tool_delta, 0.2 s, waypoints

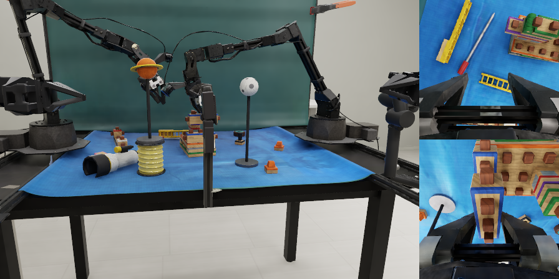R -8 149 966, 26 97 6, -26 1 97, 31. L -186 101 1117, 44 88 18, 44 -4 -89, 55. Camera 274, 0 22 98, 100 0 0

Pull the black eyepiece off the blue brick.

R510497506500502502488 L477498495504501496501
